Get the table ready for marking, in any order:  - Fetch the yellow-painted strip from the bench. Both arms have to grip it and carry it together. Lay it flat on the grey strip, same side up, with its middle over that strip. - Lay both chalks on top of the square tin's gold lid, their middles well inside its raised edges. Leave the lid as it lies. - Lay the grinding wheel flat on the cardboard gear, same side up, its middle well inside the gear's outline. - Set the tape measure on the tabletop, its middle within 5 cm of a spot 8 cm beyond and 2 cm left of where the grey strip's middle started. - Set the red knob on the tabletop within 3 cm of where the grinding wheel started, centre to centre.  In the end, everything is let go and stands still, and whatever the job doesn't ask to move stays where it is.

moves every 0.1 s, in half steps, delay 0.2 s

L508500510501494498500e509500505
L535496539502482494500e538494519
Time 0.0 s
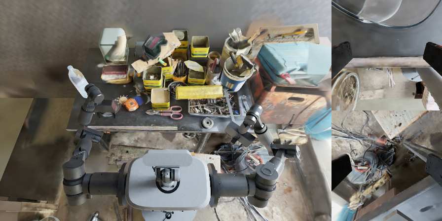C562 R605805353501600498426502567094e655775329 L393790396500600498600500496094e368769357

L567494568502466492500e574488532
L591492587502454492500e603478540
L605492595502448494500e621470541
L613492588501448498500e633460538
L610490575499454502500e631454529
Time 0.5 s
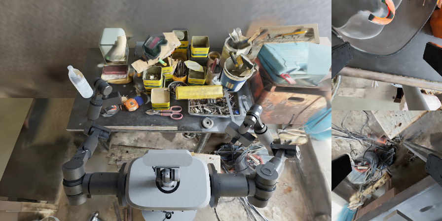C562 R605805353501600498426502567094e655775329 L405791409503600499597497526094e382767362

L600488558499462504500e617452521
L581488538500472506500e592458512
L552490520501486504500e559472505
L525492509e524486502
L510494503
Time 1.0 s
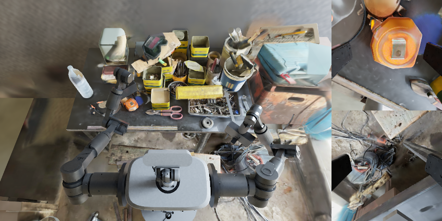C562 R605805353501600498426502567094e655775329 L429790425499600499580501560094e409758368

L508494502
L508494502
L506494502
L506494502
L504496501
hold
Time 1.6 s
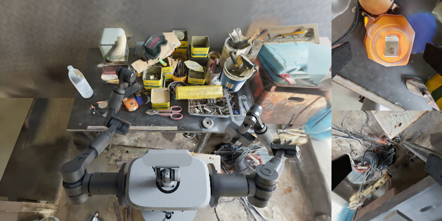C562 R605805353501600498426502567094e655775329 L430790425499600499580501560094e412757368

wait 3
L502512499
L505524497
L502518499
L502518499e480508499
L505524497e476512498
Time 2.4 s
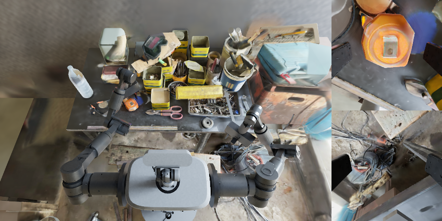C562 R605805353501600498426502567094e655775329 L430792425500600499580501560094e411758367

L501518498
L501520498
L500524500
L500518500
L498518499e477506500
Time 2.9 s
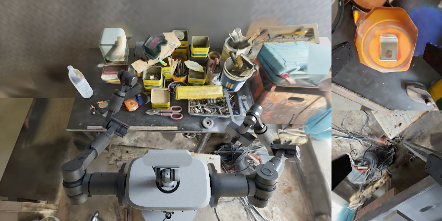C562 R605805353501600498426502567094e655775329 L431796425500600500580501559094e409761367

L498522499e473508499
L498520499
L500516500
L500516500
L500512500
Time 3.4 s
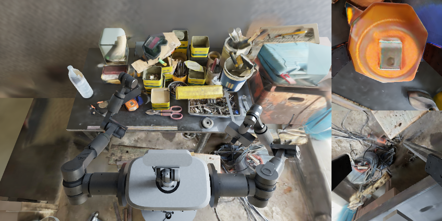C562 R605805353501600498426502567094e655775329 L431801425500600500580500559094e405763366

L500506500
L500502500500498500460e484496504
L500500500500498500460e484496504
L498500499500500500460
L500500500500500500460
